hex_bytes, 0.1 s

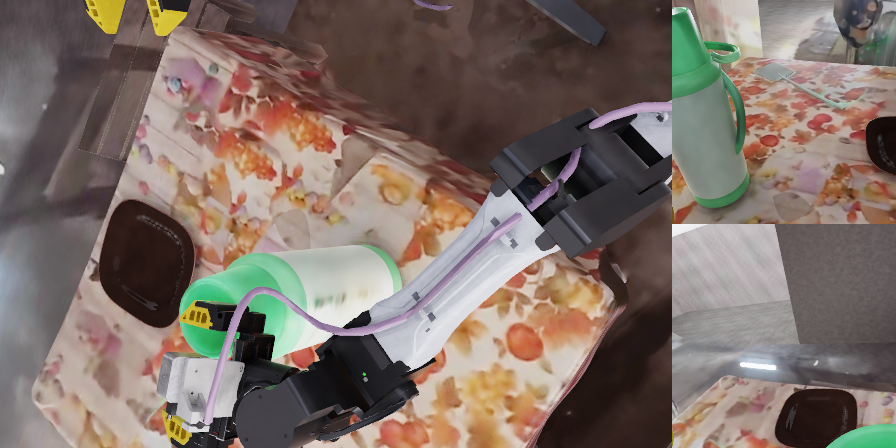R -533 498 -185, -99 -12 11, 8 18 98, 94. L -680 563 206, -15 12 -98, -99 1 15, 94. Camera 711, -56 83 -5, 83 56 0

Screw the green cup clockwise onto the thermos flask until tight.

7F783F8058C57EB7CB000800800800800800800000
